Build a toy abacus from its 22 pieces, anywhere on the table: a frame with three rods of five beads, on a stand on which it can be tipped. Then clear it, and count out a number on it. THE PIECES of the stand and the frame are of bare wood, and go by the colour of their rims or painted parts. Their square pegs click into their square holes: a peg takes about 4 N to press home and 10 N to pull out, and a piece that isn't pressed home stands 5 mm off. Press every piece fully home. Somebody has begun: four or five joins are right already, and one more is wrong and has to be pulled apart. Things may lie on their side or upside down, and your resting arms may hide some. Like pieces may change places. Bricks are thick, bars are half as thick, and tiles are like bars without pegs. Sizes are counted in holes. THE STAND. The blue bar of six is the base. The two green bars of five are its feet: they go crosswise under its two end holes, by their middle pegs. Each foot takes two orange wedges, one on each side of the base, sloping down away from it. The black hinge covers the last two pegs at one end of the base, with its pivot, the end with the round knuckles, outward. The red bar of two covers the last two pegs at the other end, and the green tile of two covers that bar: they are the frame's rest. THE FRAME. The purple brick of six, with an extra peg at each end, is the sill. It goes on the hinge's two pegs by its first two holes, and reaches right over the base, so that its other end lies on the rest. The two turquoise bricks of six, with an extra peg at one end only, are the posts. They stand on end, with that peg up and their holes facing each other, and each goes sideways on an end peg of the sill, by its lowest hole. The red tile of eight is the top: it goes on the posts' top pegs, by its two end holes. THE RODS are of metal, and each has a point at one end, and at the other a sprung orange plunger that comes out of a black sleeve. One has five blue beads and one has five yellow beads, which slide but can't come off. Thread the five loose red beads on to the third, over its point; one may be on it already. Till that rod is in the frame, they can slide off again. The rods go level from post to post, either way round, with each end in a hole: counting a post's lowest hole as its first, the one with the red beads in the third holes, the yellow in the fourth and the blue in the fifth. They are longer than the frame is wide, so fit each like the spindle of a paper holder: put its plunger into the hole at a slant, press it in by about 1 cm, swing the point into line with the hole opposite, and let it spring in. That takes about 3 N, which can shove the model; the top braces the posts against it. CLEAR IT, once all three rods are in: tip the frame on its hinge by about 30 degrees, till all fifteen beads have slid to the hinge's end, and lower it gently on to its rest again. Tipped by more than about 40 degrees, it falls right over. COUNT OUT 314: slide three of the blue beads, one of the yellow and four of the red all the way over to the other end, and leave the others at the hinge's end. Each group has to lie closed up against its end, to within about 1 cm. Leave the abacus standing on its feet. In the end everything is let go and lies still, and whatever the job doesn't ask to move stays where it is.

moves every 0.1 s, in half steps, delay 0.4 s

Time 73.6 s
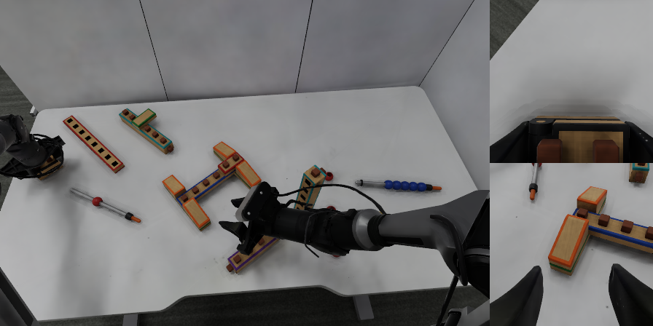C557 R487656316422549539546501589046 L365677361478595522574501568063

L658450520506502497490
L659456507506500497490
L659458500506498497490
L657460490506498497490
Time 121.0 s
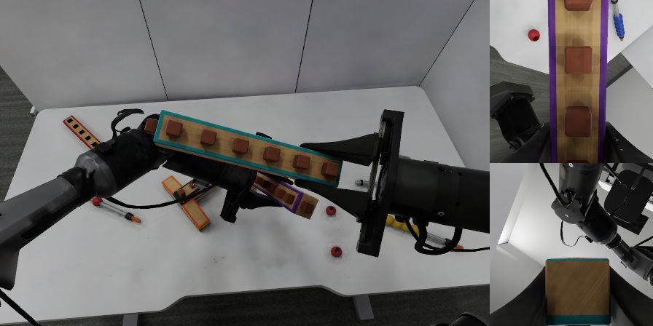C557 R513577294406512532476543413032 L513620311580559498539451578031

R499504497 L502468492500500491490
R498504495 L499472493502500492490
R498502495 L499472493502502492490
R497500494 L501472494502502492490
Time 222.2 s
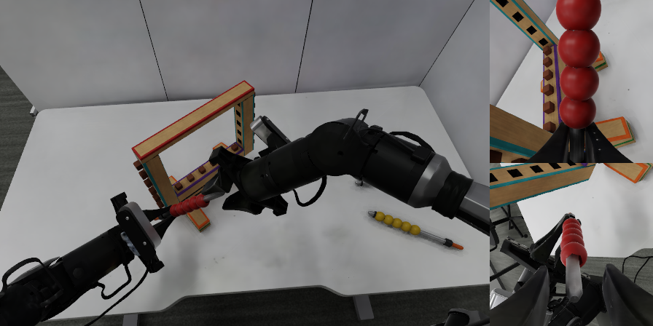C557 R486616306431571510567569471038 L462641312553549569544554428010

R520384539599484503500
R510374540607482505500
R502376533603484505500
R499378527596488506500
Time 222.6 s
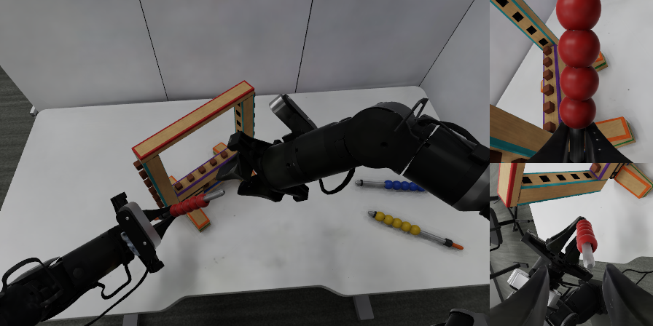C557 R492604308429567520566574487038 L462641312553549569544554428010

R486402524576492504500
R475422527563494503500
R469454526538496501500 L497478505503494495491
R465482529521498500500 L494458510506490490491
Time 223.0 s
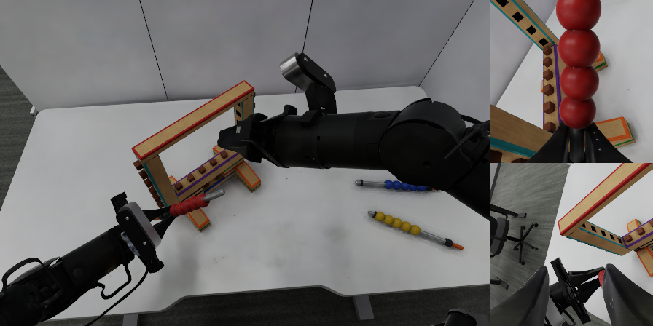C557 R493587314424548544563570534038 L462641312553549569544554428010

R477496521509500500500 L489428515510482483491
R489496512506500501500 L487408515511476476491
R497490505 L481384505510472466491
R499488502 L476368498507470456491
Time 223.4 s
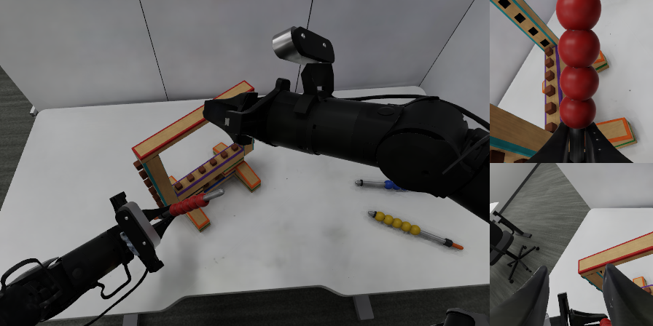C557 R489577317421532552560557556038 L461640312553548570545555429010

R499490502 L477360485494470441491
R499490502 L477360476481472432491
R502490501 L501398473453480432491
R502494501 L526438474431490436491
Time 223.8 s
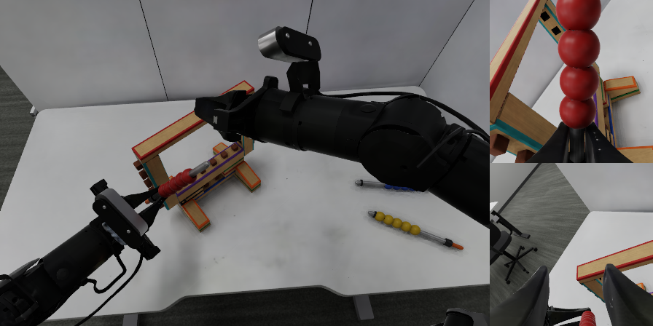C557 R487578319421531553560556557038 L460623314550534580559554440010

L559486476419502452491
L580520481417508467491
L581538483427510482491
L573540484438510488491
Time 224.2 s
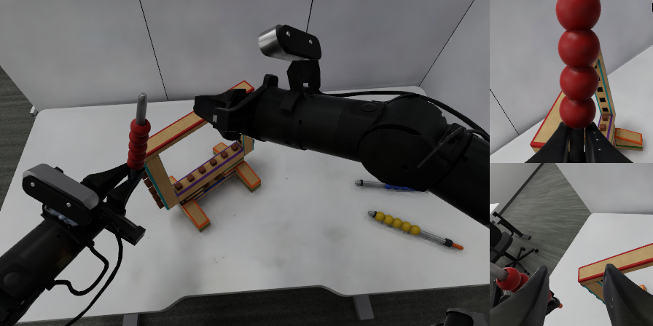C557 R487577319421530553560556557038 L458600312546524585583522449010

L560532483450508490491
L550524485460506494491
L531516490475504495491
L517510494485502498491
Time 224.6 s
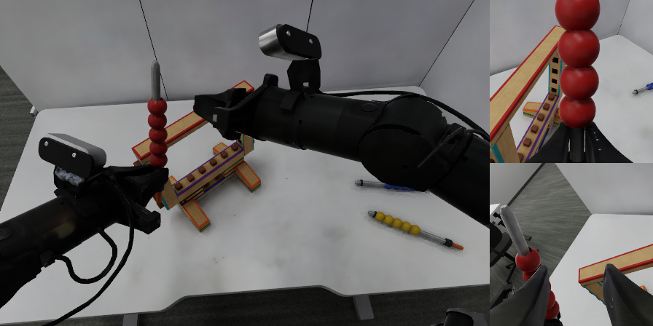C557 R487577319421530553560556558038 L469600309555547569582485445010

L509510496491502500491
L505506498
L505506498
L504506500
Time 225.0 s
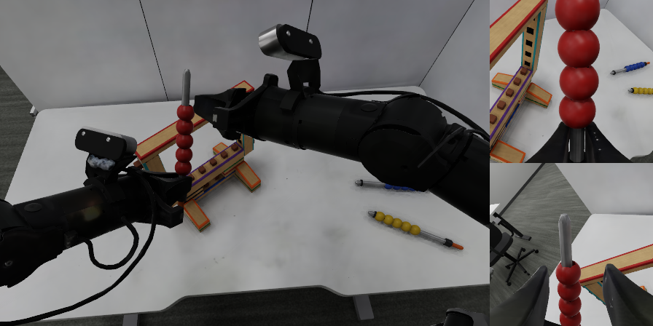C557 R487577319421530553560556558038 L475604307558557558580472447010

L503504499
hold
hold
hold
